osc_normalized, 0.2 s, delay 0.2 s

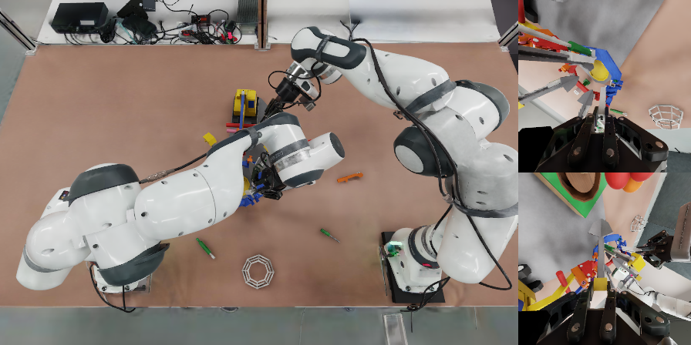R 411 10 216, -56 59 -57, -75 -8 66, 26. L 174 40 187, -7 59 -80, -71 -60 -38, 13. Camera -83 20 1058, 34 0 -94, 0 -100 0

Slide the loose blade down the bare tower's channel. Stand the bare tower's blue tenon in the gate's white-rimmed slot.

[-0.002, 0.001, 0.000, 0.000, 0.000, 0.000, 1.00, 0.001, 0.001, -0.001, 0.000, 0.000, 0.000, 1.00]
